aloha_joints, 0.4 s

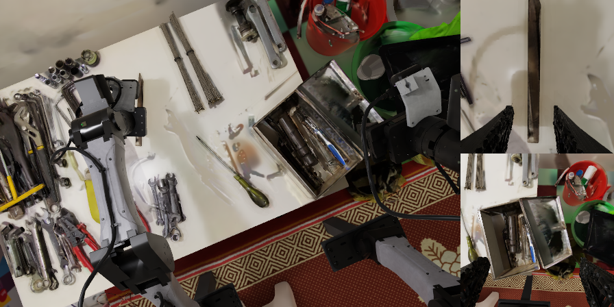R joints -13 78 99 -84 -7 -13, 279 -268 301, 47 2 -88, 3 -100 0, 94. L joints -3 139 123 -61 7 21, 522 184 41, 21 -12 -97, -43 -90 2, 43. Camera 295 22 874, 6 -3 -100, -40 -92 0
[-0.055, 2.424, 2.145, -1.067, 0.117, 0.362, 0.46, -0.218, 1.354, 1.731, -1.468, -0.115, -0.227, 1.00]

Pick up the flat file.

[-0.061, 2.454, 2.140, -1.069, 0.069, 0.358, 0.45, -0.218, 1.354, 1.731, -1.468, -0.115, -0.227, 1.00]
